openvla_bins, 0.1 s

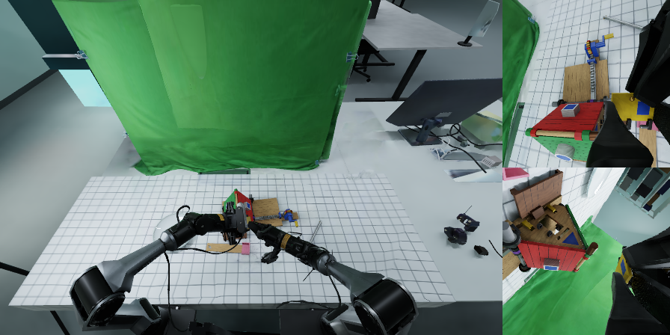R 6 214 757, -80 -26 54, -49 -24 -84, 15. L -23 207 762, 62 20 76, 10 94 -33, 44. Camera 899, -1 -65 -76

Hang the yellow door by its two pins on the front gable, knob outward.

128 128 128 128 128 128 27 128 128 128 128 128 128 101
